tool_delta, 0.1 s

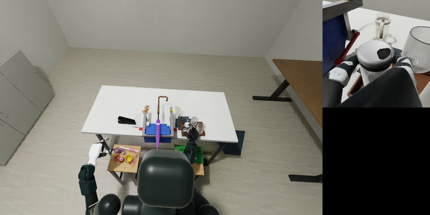R 242 1042 638, -41 32 86, 90 -2 44, 50, tips 10 62 189, 26 129 188, 7 87 132, -14 98 127, -34 112 121. L -340 977 440, 70 35 62, -46 -44 78, 70, tips 7 84 192, -3 154 195, 15 94 146, 37 102 140, 57 114 132. Camera 1134, 2 78 62, 100 -2 0

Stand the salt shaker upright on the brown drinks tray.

R490501501500500501489t500500500 L500500500500500500504t500500500i500500500
